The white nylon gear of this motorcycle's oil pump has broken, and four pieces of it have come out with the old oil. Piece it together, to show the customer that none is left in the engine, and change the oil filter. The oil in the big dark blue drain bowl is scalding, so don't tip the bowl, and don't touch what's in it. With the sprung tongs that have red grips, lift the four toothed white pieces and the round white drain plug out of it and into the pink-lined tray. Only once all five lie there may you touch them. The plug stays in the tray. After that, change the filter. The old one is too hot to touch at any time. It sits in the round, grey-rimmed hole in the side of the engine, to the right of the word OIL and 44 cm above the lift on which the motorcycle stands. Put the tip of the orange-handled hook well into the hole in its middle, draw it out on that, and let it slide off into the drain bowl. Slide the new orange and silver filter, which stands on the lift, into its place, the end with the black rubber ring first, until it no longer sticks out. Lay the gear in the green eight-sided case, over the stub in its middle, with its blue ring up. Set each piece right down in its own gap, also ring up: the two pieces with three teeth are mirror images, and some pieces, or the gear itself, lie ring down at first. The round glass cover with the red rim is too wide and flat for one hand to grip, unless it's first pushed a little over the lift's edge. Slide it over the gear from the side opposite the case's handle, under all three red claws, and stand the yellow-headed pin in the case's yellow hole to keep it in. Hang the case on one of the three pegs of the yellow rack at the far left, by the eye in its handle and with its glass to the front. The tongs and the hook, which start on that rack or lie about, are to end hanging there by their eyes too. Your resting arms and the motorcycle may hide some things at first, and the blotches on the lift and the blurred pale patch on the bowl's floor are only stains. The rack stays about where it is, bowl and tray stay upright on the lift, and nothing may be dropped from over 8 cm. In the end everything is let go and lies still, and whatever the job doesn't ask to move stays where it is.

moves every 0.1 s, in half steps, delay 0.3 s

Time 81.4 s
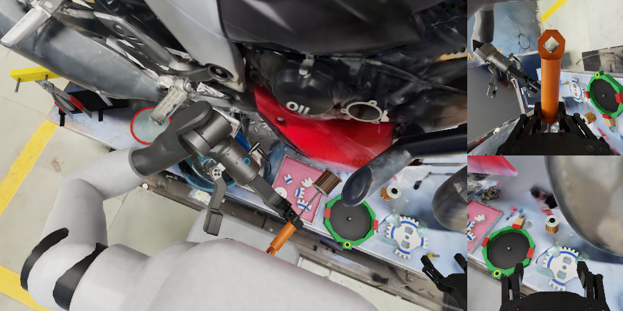C573 R621679243495558581600502505072e558653148 L532661260569543441472590532020e415658275

L463568532491460505490
L468558532490458503490
L471552536490458501490
L471548536490458501490e468480413
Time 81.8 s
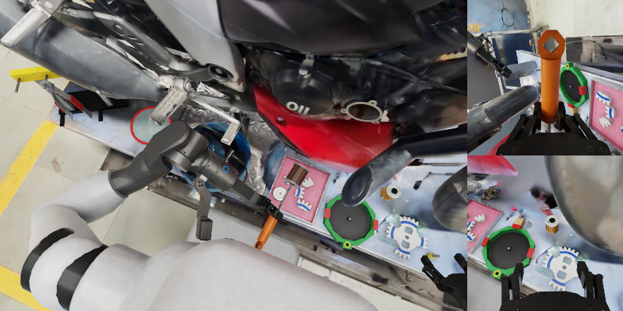C573 R621679243495558581600502505072e558653148 L526675266577545455462589524020e406658261

L471548536490458501490e471474423
L470550534492460500490
L460548535491460498490
L446550537489458497490
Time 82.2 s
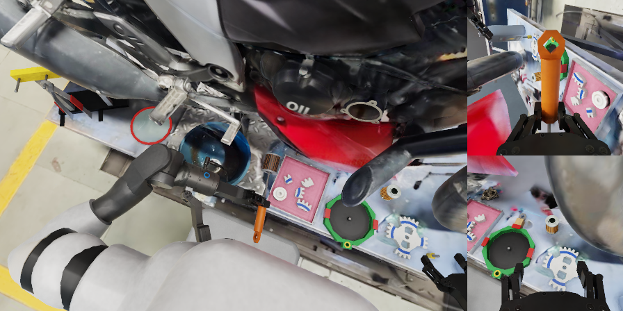C573 R621679243495558581600502505072e558653148 L520686275588544481456590505020e399656239

L424536526490472495490
L410522514491488490490
L401508504493502490490
L399500496495510489490e441436528
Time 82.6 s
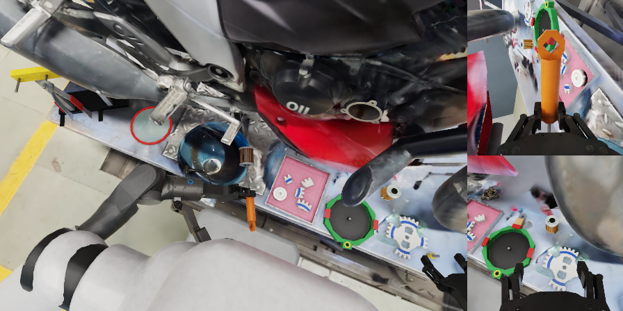C573 R621679243495558581600502505072e558653148 L510694282592539501461591489020e396650226

L428510502483506490490e448448551
L454530505467500495490
L486530510462494497490
L503528518460490499490e485490563
